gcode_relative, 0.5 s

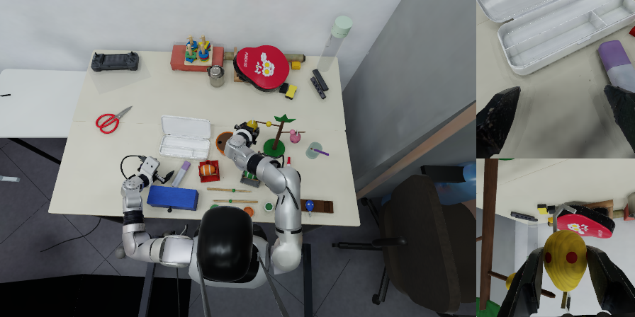R 427 -40 186, 75 -30 -59, 38 93 0, 40. L 312 299 36, 71 -40 -58, -53 -84 -7, 83. Camera -5 -18 1004, 35 2 -94, 6 -100 0

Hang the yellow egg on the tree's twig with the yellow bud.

T1 G91 G1 X0.8 Y-11.0 Z-3.3 A0.0 B0.0 C0.0 S0.0
